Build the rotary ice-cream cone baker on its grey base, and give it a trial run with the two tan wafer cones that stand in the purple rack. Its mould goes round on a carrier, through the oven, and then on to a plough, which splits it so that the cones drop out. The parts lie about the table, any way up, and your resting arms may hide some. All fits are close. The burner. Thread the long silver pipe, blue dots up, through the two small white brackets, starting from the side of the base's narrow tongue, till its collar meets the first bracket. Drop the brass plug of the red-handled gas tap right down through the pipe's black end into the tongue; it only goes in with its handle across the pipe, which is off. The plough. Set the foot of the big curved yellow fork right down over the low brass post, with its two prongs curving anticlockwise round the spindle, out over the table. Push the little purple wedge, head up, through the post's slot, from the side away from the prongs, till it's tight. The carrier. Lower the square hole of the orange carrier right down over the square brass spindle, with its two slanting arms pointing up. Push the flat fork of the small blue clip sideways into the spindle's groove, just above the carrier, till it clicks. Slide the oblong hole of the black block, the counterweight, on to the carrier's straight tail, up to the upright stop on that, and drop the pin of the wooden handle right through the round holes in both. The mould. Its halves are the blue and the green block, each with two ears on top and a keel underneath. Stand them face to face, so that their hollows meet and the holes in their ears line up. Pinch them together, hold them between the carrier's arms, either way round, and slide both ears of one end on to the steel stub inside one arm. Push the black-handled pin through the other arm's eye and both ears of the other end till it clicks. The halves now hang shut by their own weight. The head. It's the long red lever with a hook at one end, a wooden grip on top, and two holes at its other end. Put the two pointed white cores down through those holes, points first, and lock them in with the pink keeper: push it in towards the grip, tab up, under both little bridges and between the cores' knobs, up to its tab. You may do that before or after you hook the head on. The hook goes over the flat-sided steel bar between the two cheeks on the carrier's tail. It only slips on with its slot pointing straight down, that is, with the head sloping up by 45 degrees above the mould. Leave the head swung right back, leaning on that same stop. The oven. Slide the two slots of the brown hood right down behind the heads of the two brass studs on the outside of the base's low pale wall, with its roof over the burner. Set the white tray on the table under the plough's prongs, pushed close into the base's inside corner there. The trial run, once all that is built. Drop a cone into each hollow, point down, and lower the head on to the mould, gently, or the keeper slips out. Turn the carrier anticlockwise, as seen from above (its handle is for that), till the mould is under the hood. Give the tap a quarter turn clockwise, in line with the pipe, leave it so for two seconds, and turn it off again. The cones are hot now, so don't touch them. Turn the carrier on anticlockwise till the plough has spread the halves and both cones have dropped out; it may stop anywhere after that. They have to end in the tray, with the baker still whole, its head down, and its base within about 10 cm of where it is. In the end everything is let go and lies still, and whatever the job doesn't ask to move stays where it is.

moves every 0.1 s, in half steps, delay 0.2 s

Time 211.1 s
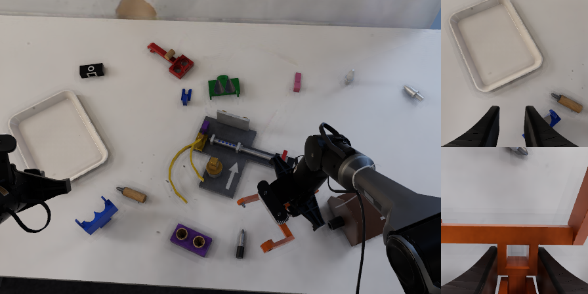C564 R528706314478597487451501587030 L416658313491583556599504510021

L499490520506498500500
L499490520506498500500
L499490520506500500500
L499490520506500500500
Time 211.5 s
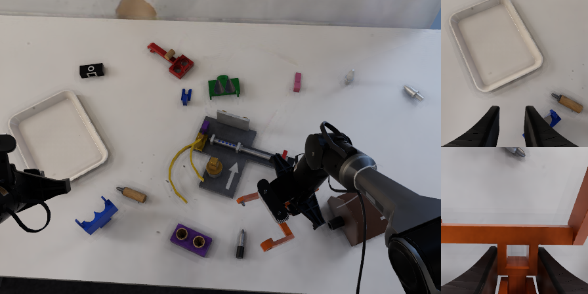C564 R527706314478597488451500587030 L416658313491583556599504511021

L499490518506500500500
R489492511500508500490 L497490518506498500500
R479486523500516500490 L497490520506498500500
R464476538500528498490 L499490520506498500500
R452474547500536496490 L497490518506500502500
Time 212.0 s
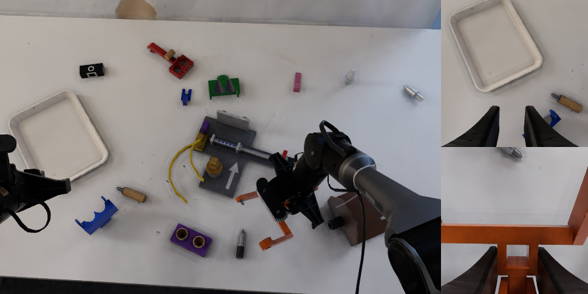C564 R526704316478597489454499589030 L416658313491583556599504511021

R446474547498542496490 L497490518506498502500
R442474547496544496490 L499490520506500500500
R462484530496530498490 L499490520506500500500
R459484528496532498490 L499490520506500500500
